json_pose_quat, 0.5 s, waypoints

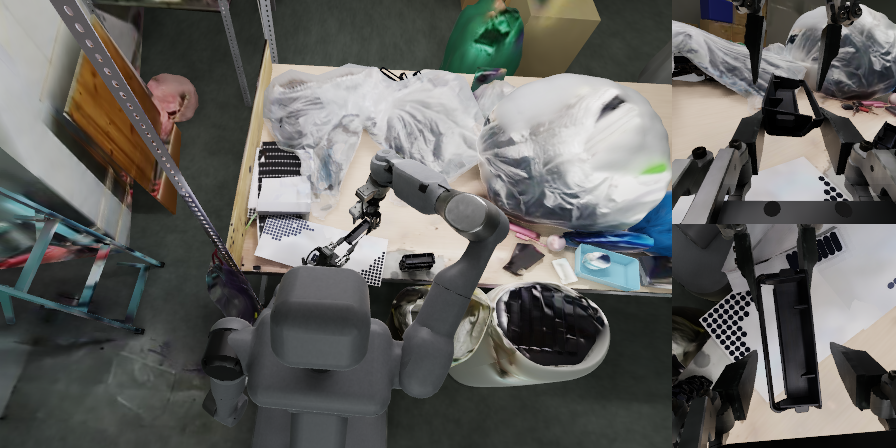R 483 -85 187, -21 16 -97, 65 76 -2, 61. L 442 -57 168, 76 -64 1, -64 -76 12, 41. Camera -109 -20 1342, 46 2 -89, 9 -100 2
{"right": {"position": [0.483, -0.085, 0.187], "rotation": [0.127, -0.344, -0.930, -0.037], "gripper": 0.061}, "left": {"position": [0.442, -0.057, 0.168], "rotation": [0.284, 0.675, -0.200, 0.651], "gripper": 0.041}}

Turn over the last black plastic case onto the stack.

{"right": {"position": [0.479, -0.085, 0.179], "rotation": [0.128, -0.344, -0.930, -0.033], "gripper": 0.045}, "left": {"rotation": [0.285, 0.674, -0.201, 0.651], "gripper": 0.030}}
